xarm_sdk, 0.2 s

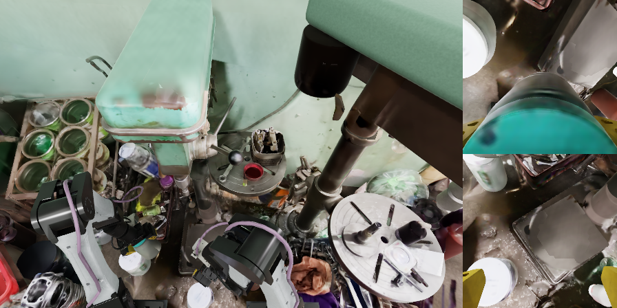R 177 16 301, 41 50 -76, 84 -54 10, 94. L 241 266 259, 1 -31 -95, 51 -82 28, 74. Camera -58 -57 1175, 63 -1 -77, 1 -100 2
right.set_servo_cartesian([177.2, 15.9, 300.5, 172.7, -39.6, 61.9])
right.set_gripper_position(843)
left.set_servo_cartesian([241.3, 266.2, 258.9, 163.8, 8.5, 29.2])
left.set_gripper_position(671)

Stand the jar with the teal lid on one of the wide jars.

right.set_servo_cartesian([162.7, -26.9, 258.9, 166.9, -16.4, 68.9])
right.set_gripper_position(846)
left.set_servo_cartesian([253.6, 335.3, 255.7, 172.8, -10.8, 30.1])
left.set_gripper_position(299)
